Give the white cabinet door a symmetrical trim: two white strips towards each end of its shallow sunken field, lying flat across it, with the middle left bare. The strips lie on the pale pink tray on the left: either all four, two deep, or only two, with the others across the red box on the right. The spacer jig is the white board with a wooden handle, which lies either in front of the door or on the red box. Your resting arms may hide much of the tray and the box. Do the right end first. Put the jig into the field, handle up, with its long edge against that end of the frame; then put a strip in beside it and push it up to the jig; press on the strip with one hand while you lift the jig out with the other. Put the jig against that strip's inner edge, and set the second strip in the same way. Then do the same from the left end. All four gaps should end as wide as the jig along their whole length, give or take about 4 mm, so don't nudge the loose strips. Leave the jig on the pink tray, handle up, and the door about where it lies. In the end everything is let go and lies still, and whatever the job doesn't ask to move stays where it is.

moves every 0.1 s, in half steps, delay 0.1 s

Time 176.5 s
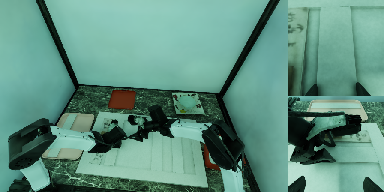C546 R480677357412547509510500600080 L457699358506578563600500490053

hold
hold
hold
L500498502502500500514
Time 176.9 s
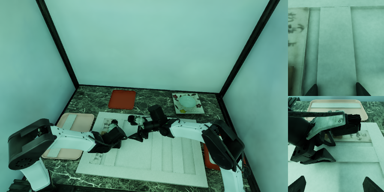C546 R480677357412547509510500600080 L457699358506578563600500490053

L500498502500500500512
L500498502500500500509
hold
hold
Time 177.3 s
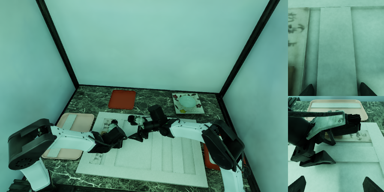C546 R480677357412547509510500600080 L457699358506577563600501490065

hold
L502490502502500498500
L504482504504500496500
L506466506505500492500
L511450509509500487500
L509422507509500487500
L506402506507500491500
L502420504
L478428504500500500500
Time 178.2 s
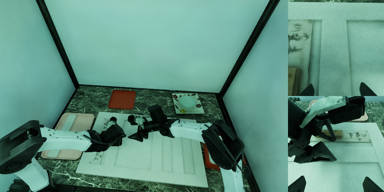C546 R480677357412547509510500600080 L458690359509575566599496490065

L450444500498502504500
L448458496496502506500
L431476495494502504500
L419502490490504507500
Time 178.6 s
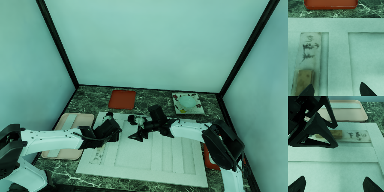C546 R480677357412547509510500600080 L454680359510573568599496490065

L423518486489504509500
R480522502 L433534489490506507500
R462546503 L449548490492508505500
R462548505 L463548493492506501500
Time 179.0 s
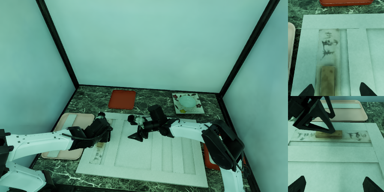C546 R479677358412547509510500600080 L442683358505575566600501491065

R454562502 L484544497496506496500
R450554498 L508532505501506490500
R444542504504502506500 L515534507501504490500
R454530506504502506500 L512534505499502492500
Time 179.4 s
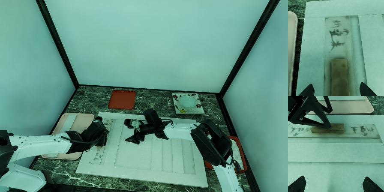C546 R474688358413549507509502600080 L437690357504577564599504489065

R464528505504504504500 L512522505499502492489
R472522506504504504500 L510510505499502492489
R474520506504504504500 L510508503499502492493
R476522502504502504500 L508510501498502494500
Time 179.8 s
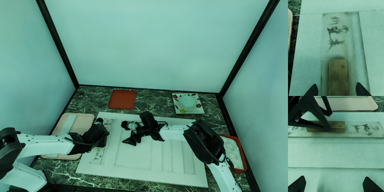C546 R470693359413549507509502600080 L438693358505576565599503489055

R478518500 L506512500
R482516499 L504514500
R482514499 L504516498
R484508499504502504500 L504516498
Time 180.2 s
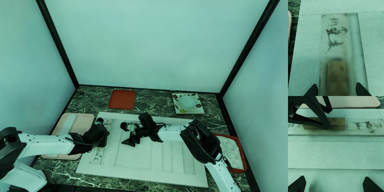C546 R469697359413549507509502600080 L438694358506576565599502489054

R484512497 L504516498
R486514497 L504516498
R486510497 L504514498496502496500
R488508497 L504514498
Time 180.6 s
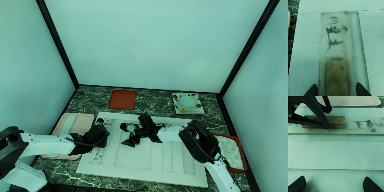C546 R468698359413548507509501600080 L438695358505576565599502489054

R488502497 L504510498496502496500
R488500497 L504508500498502496500
R488500497 L504508498496502496500
R488500497 L504508498496502496500
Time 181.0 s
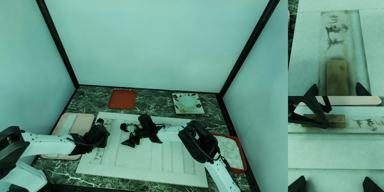C546 R468699359413548508509501600080 L438695358505576565599502489054

R490502497 L504508498
R494502498 L502506500
hold
hold
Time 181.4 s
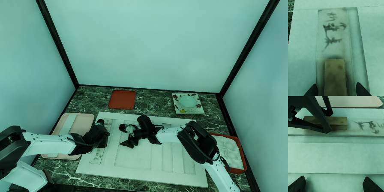C546 R467699358412547508509500600080 L438696358507577563599501488054

hold
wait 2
R504516500498500498500
R506530498496500496500
R506530498496500496500
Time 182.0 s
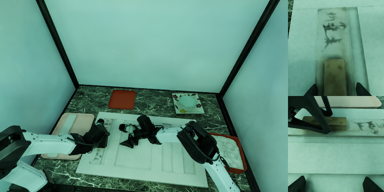C546 R467699359412547509510500600080 L439696358507577563599500488054

R506528496496500494500
R500526498498500496500
R494524500500500498500
R490524501
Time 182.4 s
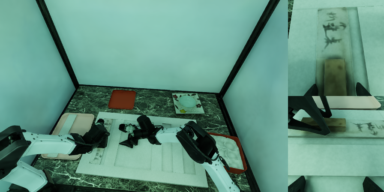C546 R466699359411546509510499600080 L439696358507577563599500488054

R488524497
R488526495498500494500
R487526491495500492500
R487526491495498492500
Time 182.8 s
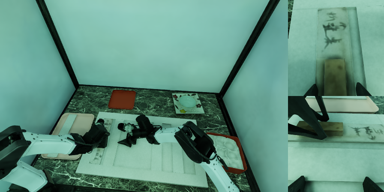C546 R463699361411544510510498599080 L439696358507577563599500488054

R487526489495498492500
R489526489493498490500
R489528487493500490500
R493526487493500490500
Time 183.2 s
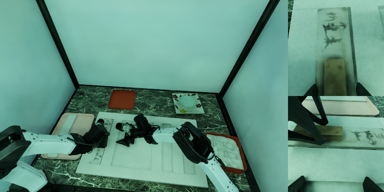C546 R460699361410543510510497599080 L439696358507577563599500488054

R495524486493500490500
R499522486493500490500
R499520488493500490500
R499520488493500490500
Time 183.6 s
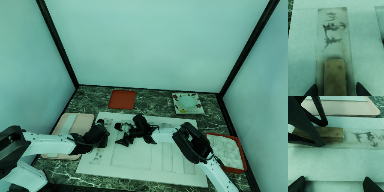C546 R459699361410543510510498599080 L439696358507577563599500488054

R499520488493500492500
R499518488495500492500
R499518488495500492500
R499518488495500492500
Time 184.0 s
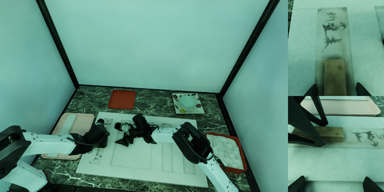C546 R459699361411544510510498599080 L439696358507577563599500488054

R499518488496498494500
R499518486496498494500
R499516488498498494500
R499516488
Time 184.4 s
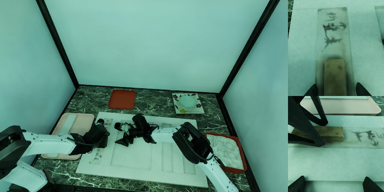C546 R459699361411545510510499599080 L439696358507577563599500488054

R499516488
R499516488
R499514488
R501514490
R501514490
R501514490
R501514490
R501514490
R501514490
R511508489 L498502500
R521502488
R517482491500498500500 L498504500
R515464493502498502500 L498504500
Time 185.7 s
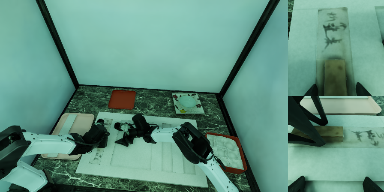C546 R459699361411545510510499599080 L438696358507577563599501488054

R514452495504498504500 L498504500
R514440499506500506500
R514436505507500508500
R515434509509500507500
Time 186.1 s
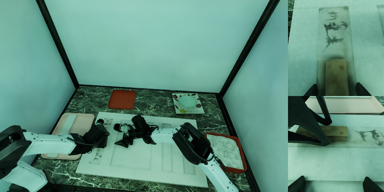C546 R459699359412546509510500600080 L438697358507577563599501488054

R513432515509500509500
R513430517509500509500
R513430519509500511500
R513430519509500511500
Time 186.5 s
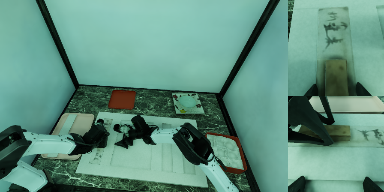C546 R459699358412547508510500600080 L438697358507577563599501488054

R513430519511500511500
R513430519511500511500
R513430519509500511500
R510432519511500511500
R506438520509500511500
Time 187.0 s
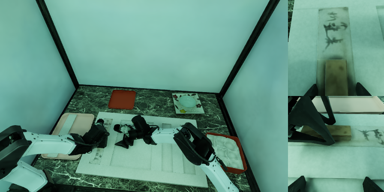C546 R460697358412547508509500600080 L438697358507577563599501488054

R505458516507500510500
R493488511504500506500
R478512506502498504500
R462524499 L500502500502500500484
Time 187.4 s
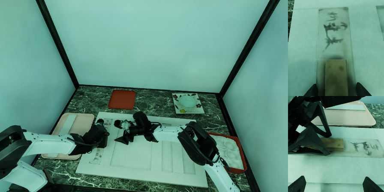C546 R460690360410543511510497599080 L438697358507577563599501488054

R452526502502496504500 L500500500502500500484
R456534499 L500500500502500500490
R467554490
R477562484494496494500 L502496502
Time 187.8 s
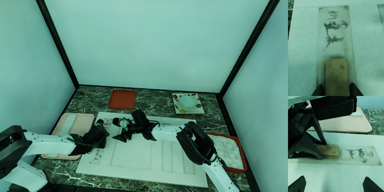C546 R457688362409540511510494599080 L438697358507577563599501488039

R479554486496496496500
R479552488496498496500
R481550485496498496500
R481548487496498496500
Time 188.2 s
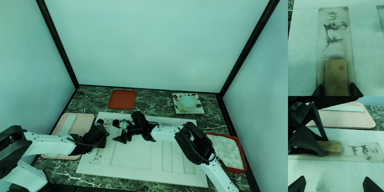C546 R457691362410542511510495599080 L438697358507577564599500488039

R481552487496498496500
R481554485496498496500
R481554485496498496500
R481550485496498496500
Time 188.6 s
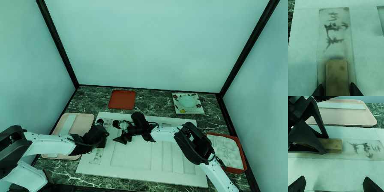C546 R457693362410543510510496599080 L438697358507576564599501488039

R481544487
R481542487
R481540487
R481542487
R481540487
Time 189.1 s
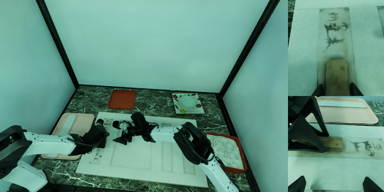C546 R457694361410543510509496599080 L438697358507576564599501488039

R483538487
R489524493
R496510500
R502510502
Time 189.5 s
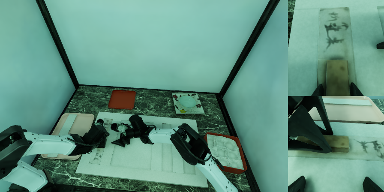C546 R454697360410543508508497600080 L438697358507576564599501488039

R504510502
R504510502
R504510502
R504510502
R504510502
R504510502
R504510502
R504508500
R504508500
R504510500 L502500500500500500488
R504512500 L500500500500500500488
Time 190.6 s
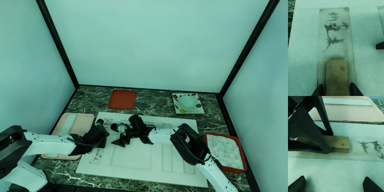C546 R454698359410543508508497600080 L438697358507576564599501488037

R504512500 L500500500500500500484
R504512500 L498500500500500500489
R504512500 L500500500500500500490
R504512500 L500500500498500500490
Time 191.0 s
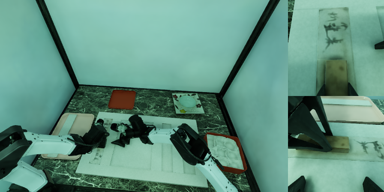C546 R454698360410542508508497600080 L438697358507576564599501488029

R504512500
R504512500 L500496500500500500490
R504512500 L502492502502500498490
R504512500 L504484502504500496490
R504510498 L504476506506500494490
R504510500 L507468508507500491490
R504510500 L509466507507500491490
R504510498 L509466507509500491490
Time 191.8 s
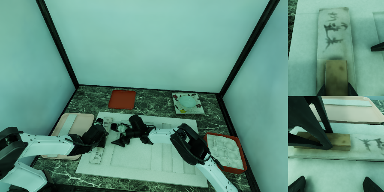C546 R454698360410542508508497600080 L438694358509575566599499488029

R504510498 L509466507507500491490
R504510498 L507470508507500491490
R504510498 L504476506504500494490
R502490502500500498500 L506480506
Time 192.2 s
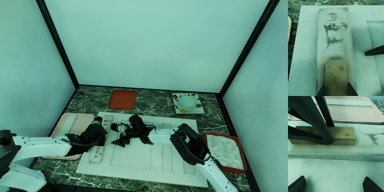C546 R454698360410542508508497600080 L439690359511572568599496488029

R500468502502500502500 L506484504
R498450504504500506500 L506482506
R496430506507500508500 L509476507
R496416506509500509500 L511472509504500496490
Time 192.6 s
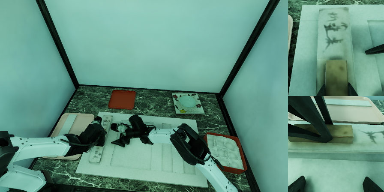C546 R454698360410542508508497600080 L438690358511573567599497488029

R495400508511500511500 L513468511506500494490
R495388508513500513500 L515466513506500494490
R493376509515498517500 L515464515506500494490
R491366509515498519500 L515462517506500494490
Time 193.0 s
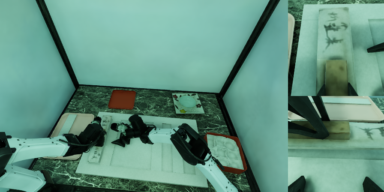C546 R455698360411544509509498600080 L437690357510574567599497488029

R488356507518496523500 L517460517506500494490
R487358507518496525500 L519462517505500492490
R485358507520494525500 L517466517505500492490
R485358507520494527500 L517470517505500492490
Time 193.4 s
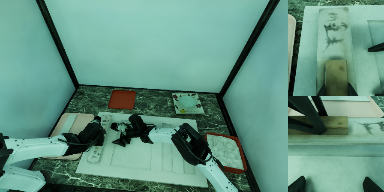C546 R455698360412546510511498599080 L437688357510574567599497488029

R482358505520494527500 L517472517506500494490
R482358505520494527500 L517472517507500491490
R483358507520494527500 L519472517507500491490
R482354505520494529500 L517470515505500492490
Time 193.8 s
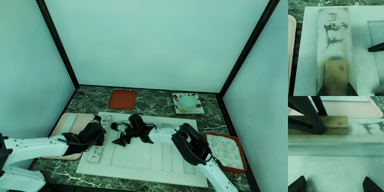C546 R455696360412546511511497599080 L438688358510574567599497488029

R484366505518494527500 L513472513506500494490
R492388503514494521500 L509478507
R498414498509494515500 L502488500
R526430496505496510500 L500492498
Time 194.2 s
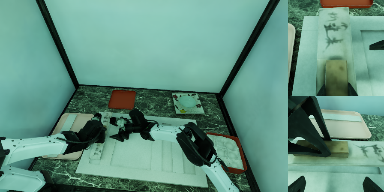C546 R454683361409538513510492599080 L440684360512571569599494488029

R550434492502496506500 L500490498
R575442488500496504500 L520490494496500500490
R588446495500498504500 L539492491494500502490
R588458497500498502500 L551494488492500503490
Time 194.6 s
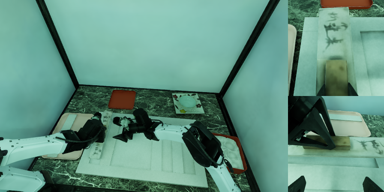C546 R461680359409540512510493599080 L440681360512571569599495488029

R586468493500496502500 L559506481490498507490
R583474488500494502500 L554516478489496509490
R581476484498494500500 L550518478489494511490
R583476486498494500500 L551518480489492511490
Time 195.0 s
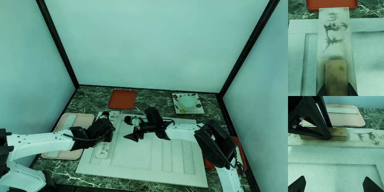C546 R476679359410543512511495599080 L452679358514573567599494485029

R585474485498494500500 L549518482489492511490
R585480483496494500500 L547520482489492511490
R587484481496494500500 L541534481489492513490
R583488482496494498500 L535546479489494513490
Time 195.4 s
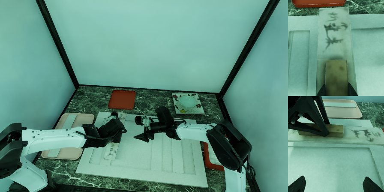C546 R490678358412545513512497599080 L462679356513576563599495485029

R575490480496492498500 L529552482491494513490
R551488482496492500500 L513544485493494513490
R541488481496492502500 L501542492497494508490
R537490479496492502500 L494542496498494506490
